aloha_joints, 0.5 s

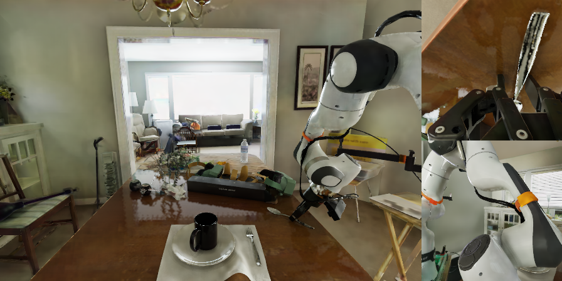R joints -29 27 -17 -130 95 152 -128, 402 -392 15, 52 -3 -85, 7 100 1, 33. Camera 197 445 514, 61 -77 -20, -78 -62 -1
[-0.505, 0.470, -0.301, -2.262, 1.662, 2.653, -2.236, 0.37]

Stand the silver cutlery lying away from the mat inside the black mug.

[-0.500, 0.472, -0.299, -2.265, 1.659, 2.665, -2.229, 0.01]
